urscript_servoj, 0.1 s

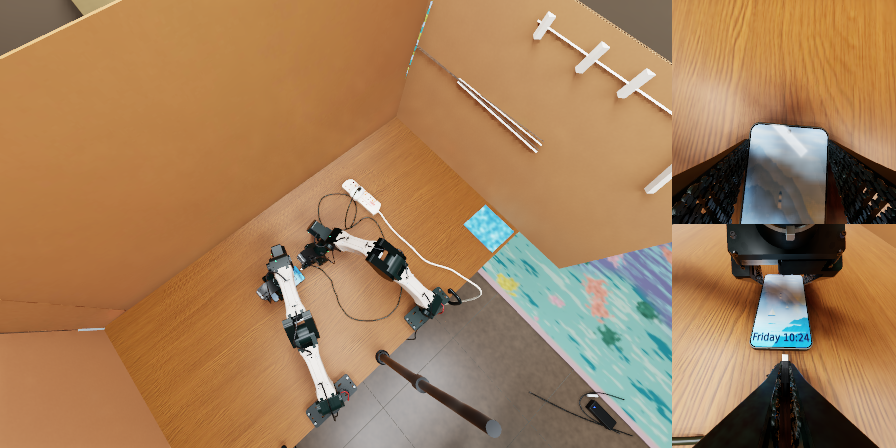R joints 17 142 100 -27 -51 -64, 460 15 14, 1 82 -58, 100 0 1, 11. L joints -18 154 134 -84 -27 -115, 457 179 15, -4 51 -86, 100 6 -1, 77. Camera 200 76 1299, 23 -21 -95, -65 -76 1
servoj([0.3030, 2.4755, 1.7484, -0.4734, -0.8959, -1.1101]) # right
rq_move(227) # right
servoj([-0.3174, 2.6819, 2.3451, -1.4685, -0.4704, -2.0109]) # left
rq_move(51) # left

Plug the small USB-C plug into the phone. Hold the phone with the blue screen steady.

servoj([0.3110, 2.4812, 1.7513, -0.4917, -0.8977, -1.1095]) # right
rq_move(255) # right
servoj([-0.3331, 2.6772, 2.3259, -1.4566, -0.4645, -1.9972]) # left
rq_move(159) # left
